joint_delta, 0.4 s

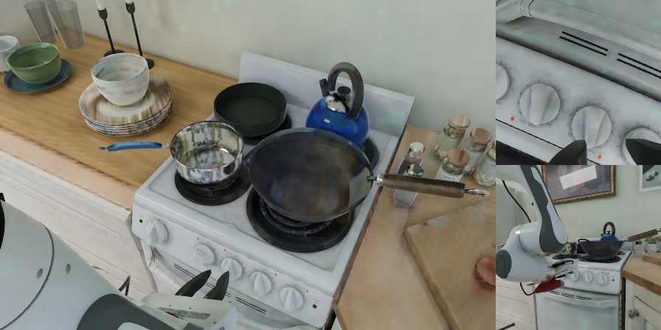R joints -3 3 -16 -162 155 125 27, 469 -95 115, 93 3 -37, -19 90 -39, 40. Camera 164 -352 861, 60 35 -72, 50 -87 -1

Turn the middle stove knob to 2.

R495549509549506504628501
